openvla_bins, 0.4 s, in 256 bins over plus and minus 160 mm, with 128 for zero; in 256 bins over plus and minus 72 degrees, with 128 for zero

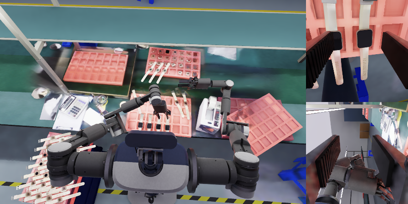R 188 -126 1181, -100 -1 0, 0 47 88, 39. L 75 113 1247, 21 56 80, 97 -1 -24, 55. Camera 1280, 0 -48 -88

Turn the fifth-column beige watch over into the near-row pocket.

128 128 128 128 128 128 135 100 81 123 128 128 128 193
